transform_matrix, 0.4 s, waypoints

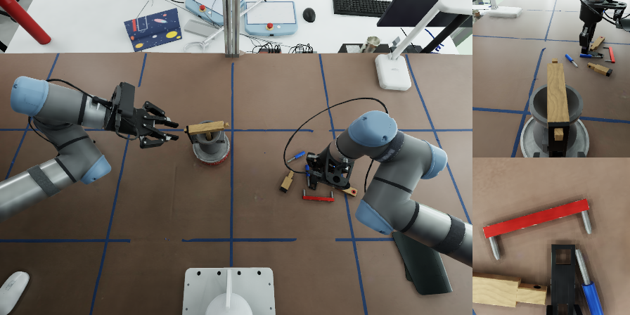R 430 -312 16, 0 0 -100, 36 93 0, 23. L 512 164 162, 7 -76 -64, -100 -9 0, 40. Camera 227 -15 696, 35 -1 -94, -1 -100 1
right matrix: -0.934 0.357 0.002 0.430 0.357 0.934 0.001 -0.312 -0.001 0.001 -1.000 0.016; gripper: 0.023
left matrix: 0.058 -0.996 0.069 0.512 -0.641 -0.090 -0.762 0.164 0.765 0.000 -0.644 0.162; gripper: 0.040

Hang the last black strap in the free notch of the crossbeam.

right matrix: -0.942 0.336 -0.001 0.438 0.336 0.942 0.001 -0.278 0.001 0.001 -1.000 0.055; gripper: 0.000
left matrix: 0.058 -0.996 0.069 0.512 -0.642 -0.090 -0.762 0.164 0.765 0.000 -0.644 0.162
